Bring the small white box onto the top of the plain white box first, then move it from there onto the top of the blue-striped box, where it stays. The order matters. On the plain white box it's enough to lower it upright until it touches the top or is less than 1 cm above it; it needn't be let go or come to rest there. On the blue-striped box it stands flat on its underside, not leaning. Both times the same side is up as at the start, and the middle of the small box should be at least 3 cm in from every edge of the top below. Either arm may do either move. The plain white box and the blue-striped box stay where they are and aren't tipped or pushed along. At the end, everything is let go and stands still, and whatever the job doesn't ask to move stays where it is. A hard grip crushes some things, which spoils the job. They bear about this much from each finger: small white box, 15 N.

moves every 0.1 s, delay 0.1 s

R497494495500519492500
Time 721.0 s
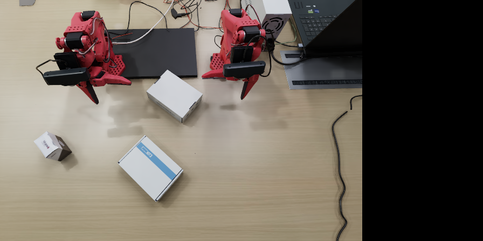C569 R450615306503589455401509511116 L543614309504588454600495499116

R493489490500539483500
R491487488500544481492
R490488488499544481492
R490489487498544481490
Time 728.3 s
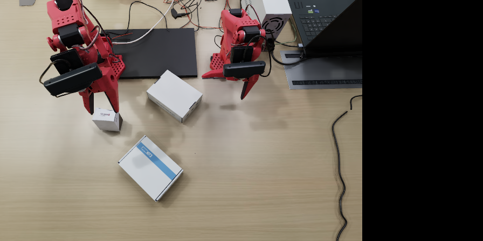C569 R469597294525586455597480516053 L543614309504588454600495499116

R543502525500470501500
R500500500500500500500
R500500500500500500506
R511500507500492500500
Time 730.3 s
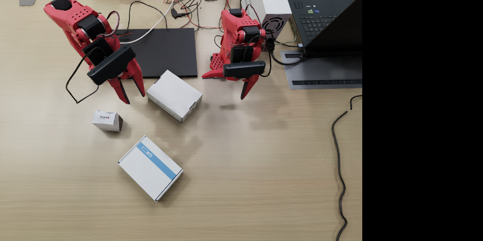C569 R479597301535586463590480539033 L543614309504588454600495499116

R500499500500500500506
hold
hold
R500501500500500500506
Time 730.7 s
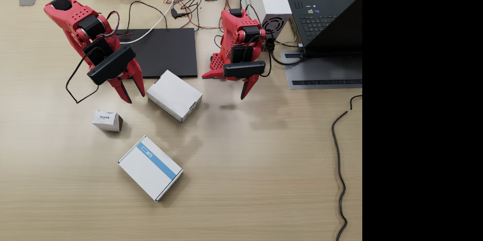C569 R479597301535586463590480539030 L543614309504588454600495499116

hold
hold
R500499500500500500506
hold
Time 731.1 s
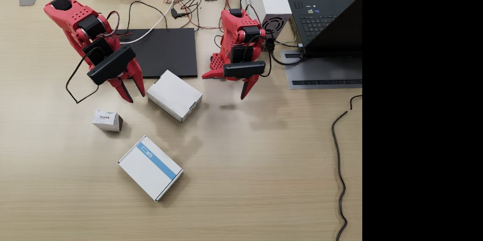C569 R479597300535586463590480539026 L543614309504588454600495499116

hold
R500500500500500500506
hold
hold
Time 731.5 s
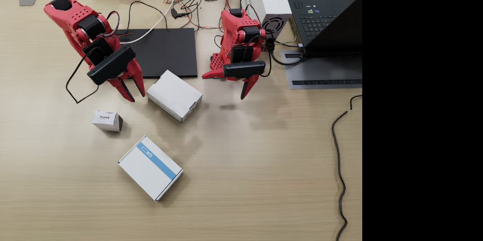C569 R479597300535586463590480539022 L543614309504588454600495499116

R500500500500500500506
hold
hold
R500500500500500500506
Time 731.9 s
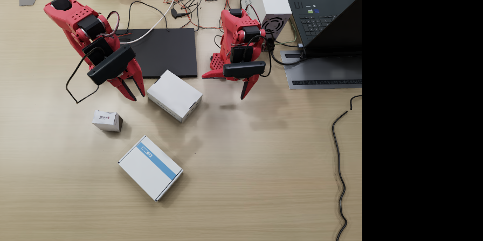C569 R479597300535586463590480539019 L543614309504588454600495499116

hold
hold
R500500500500500500506
hold
